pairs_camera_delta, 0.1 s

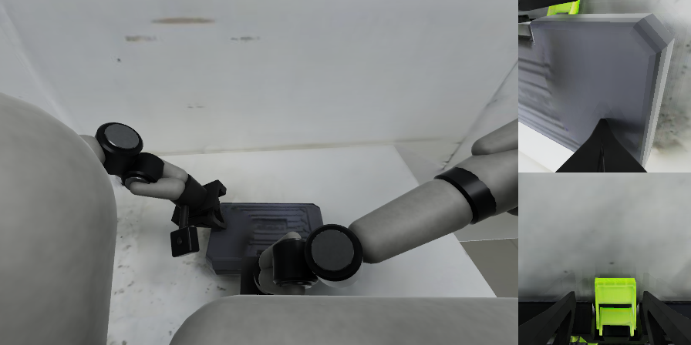R 22 222 504, 2 53 85, -100 0 2, 56. L -76 108 536, 50 62 61, -87 34 37, 0. Base. Camera 543, -1 -70 -71

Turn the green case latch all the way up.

R: position x=+1 y=+6 z=+9 rotation rx=-0.1 ry=+0.1 rz=-0.1 grip=-5 | L: position x=+0 y=+2 z=+4 rotation rx=+0.6 ry=-0.2 rz=+0.0 | base forward=+0 left=+0 turn_left=+0.0
